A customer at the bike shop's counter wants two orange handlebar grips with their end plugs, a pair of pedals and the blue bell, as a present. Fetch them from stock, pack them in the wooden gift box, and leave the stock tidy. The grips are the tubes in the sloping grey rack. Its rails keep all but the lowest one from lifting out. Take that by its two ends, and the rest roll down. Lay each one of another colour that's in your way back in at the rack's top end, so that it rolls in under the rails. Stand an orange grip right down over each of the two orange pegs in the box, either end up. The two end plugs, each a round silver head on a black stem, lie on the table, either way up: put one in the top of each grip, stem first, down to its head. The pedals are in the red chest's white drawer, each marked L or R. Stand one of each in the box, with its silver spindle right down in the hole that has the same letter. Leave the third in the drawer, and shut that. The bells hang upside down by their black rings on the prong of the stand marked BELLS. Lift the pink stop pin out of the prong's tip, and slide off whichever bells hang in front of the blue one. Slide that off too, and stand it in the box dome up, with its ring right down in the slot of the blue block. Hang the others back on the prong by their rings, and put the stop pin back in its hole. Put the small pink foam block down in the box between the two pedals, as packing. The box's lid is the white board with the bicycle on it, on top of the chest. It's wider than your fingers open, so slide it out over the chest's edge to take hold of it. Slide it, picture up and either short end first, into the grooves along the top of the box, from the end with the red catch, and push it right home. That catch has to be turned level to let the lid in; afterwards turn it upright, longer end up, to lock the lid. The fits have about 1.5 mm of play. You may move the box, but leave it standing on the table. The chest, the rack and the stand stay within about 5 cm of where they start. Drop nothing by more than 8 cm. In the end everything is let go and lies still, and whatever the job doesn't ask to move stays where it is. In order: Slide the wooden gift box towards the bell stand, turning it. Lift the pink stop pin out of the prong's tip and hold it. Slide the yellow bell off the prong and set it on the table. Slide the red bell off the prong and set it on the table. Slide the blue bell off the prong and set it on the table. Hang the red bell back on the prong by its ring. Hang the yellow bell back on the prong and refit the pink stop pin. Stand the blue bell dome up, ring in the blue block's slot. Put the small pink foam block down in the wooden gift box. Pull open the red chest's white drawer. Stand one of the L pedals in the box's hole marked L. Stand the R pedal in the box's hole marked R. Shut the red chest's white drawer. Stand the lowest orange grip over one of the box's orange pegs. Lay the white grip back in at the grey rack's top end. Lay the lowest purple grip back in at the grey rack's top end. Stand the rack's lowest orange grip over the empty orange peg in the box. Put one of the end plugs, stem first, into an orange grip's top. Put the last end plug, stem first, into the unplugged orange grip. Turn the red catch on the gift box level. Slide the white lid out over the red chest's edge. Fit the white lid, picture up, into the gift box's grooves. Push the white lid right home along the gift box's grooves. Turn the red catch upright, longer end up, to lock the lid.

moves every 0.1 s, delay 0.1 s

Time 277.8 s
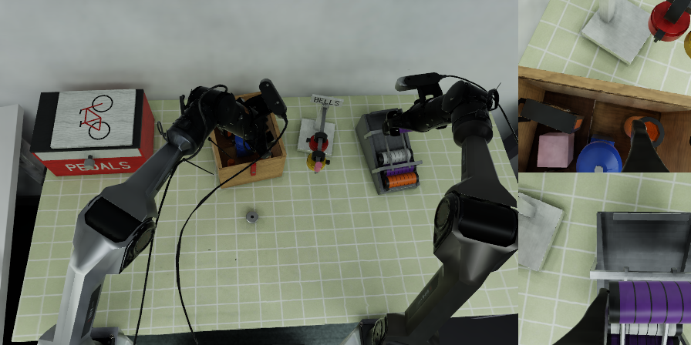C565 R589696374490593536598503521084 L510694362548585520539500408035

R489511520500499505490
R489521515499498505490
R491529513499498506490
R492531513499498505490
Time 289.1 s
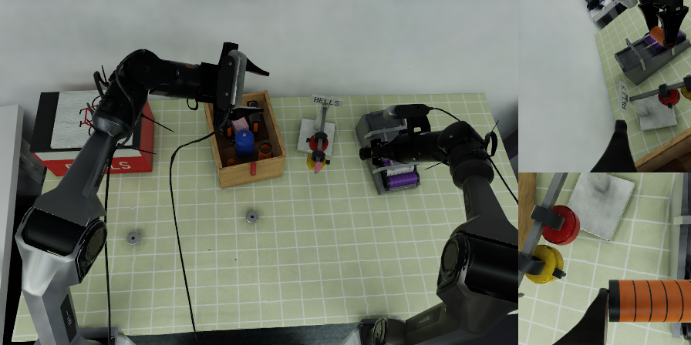C565 R572695355470587540595522523084 L505650361584549522485560421059

R467480512505496511490
R466480511504496511490
R464478512504496512490
R459476513505495514490
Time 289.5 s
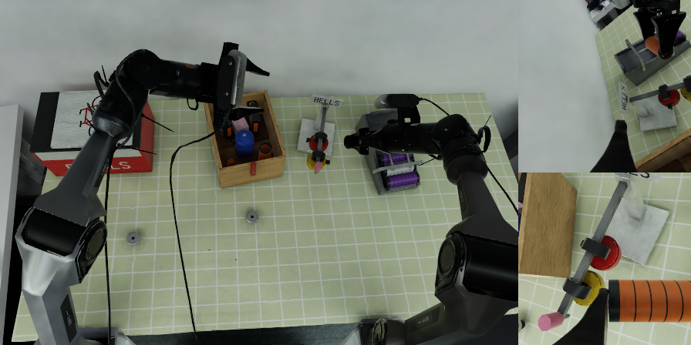C565 R561689359459580543591532527084 L505650361584549522486560421059

R467482510504496512490
R466481509503496512490
R463479510503495513490
R459476511504495515490
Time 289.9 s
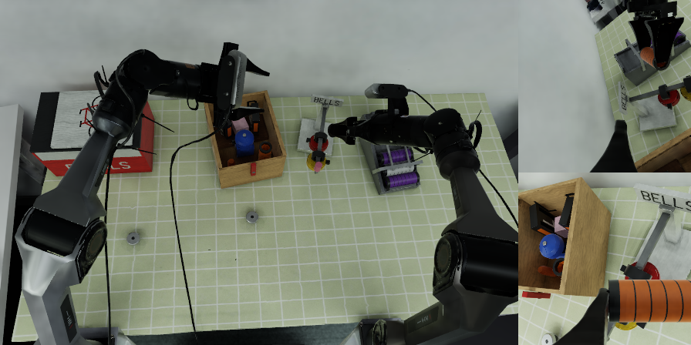C565 R551684362449573546586542530084 L505650361584549522486560421059

R466481508503495512490
R466479506503495512490
R464476506503495513490
R459473507504495515490
